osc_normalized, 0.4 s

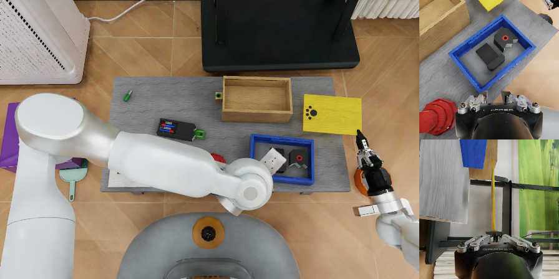R 481 -461 349, 96 24 12, -13 4 99, 4. L 331 -147 364, 23 -25 -94, -71 -70 1, 29. Camera 155 -4 1198, 34 0 -94, -1 -100 0

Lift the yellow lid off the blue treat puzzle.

[0.002, 0.001, -0.227, 0.051, 0.169, 0.003, 1.00, 0.002, 0.001, 0.000, 0.000, 0.000, 0.000, 0.40]
